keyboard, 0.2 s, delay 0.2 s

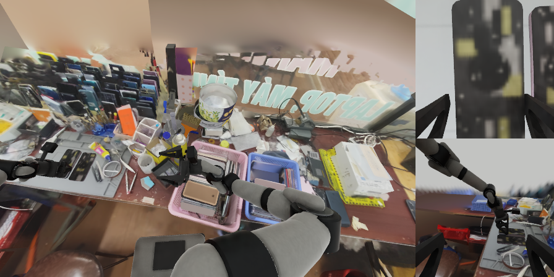R -112 532 240, -98 -17 -7, -7 0 100, 84. L -622 790 326, 5 91 42, 99 0 -11, 75. Camera 814, 7 83 55, 100 -8 0

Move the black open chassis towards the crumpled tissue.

L> f1 s1 x1
